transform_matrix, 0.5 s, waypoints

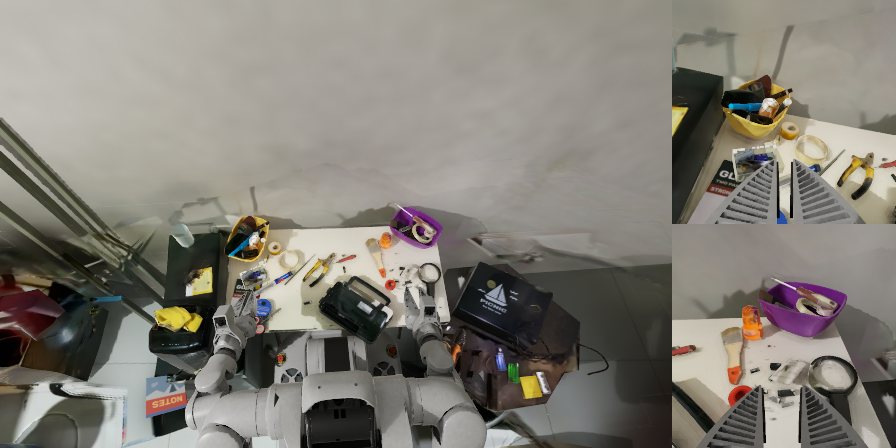R 380 -276 102, 85 -3 -53, -5 -100 -2, 35. L 370 267 179, 87 -10 -49, 0 -98 20, 11. Camera -82 -3 1302, 53 -2 -85, -6 -100 -2
right matrix: 0.526 -0.048 0.849 0.380 -0.040 -0.999 -0.031 -0.276 0.850 -0.017 -0.527 0.102; gripper: 0.035
left matrix: 0.499 0.004 0.867 0.370 0.179 -0.979 -0.098 0.267 0.848 0.204 -0.489 0.179; gripper: 0.011

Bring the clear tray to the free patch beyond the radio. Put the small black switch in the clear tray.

right matrix: 0.638 -0.085 0.765 0.421 -0.088 -0.995 -0.036 -0.281 0.765 -0.044 -0.643 0.044; gripper: 0.036
left matrix: 0.689 -0.270 0.673 0.397 -0.125 -0.958 -0.257 0.255 0.714 0.093 -0.694 0.170; gripper: 0.013
